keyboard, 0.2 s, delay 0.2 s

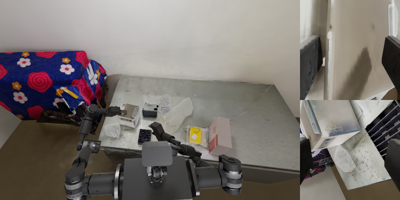R 19 1002 496, -46 66 59, 41 75 -52, 59. L -236 1074 699, 76 57 31, 63 -76 -15, 50. Camera 1246, 0 79 62, 100 0 0

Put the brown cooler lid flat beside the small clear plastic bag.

R> x1 L> a1 r15 w1 k1 l5 x50
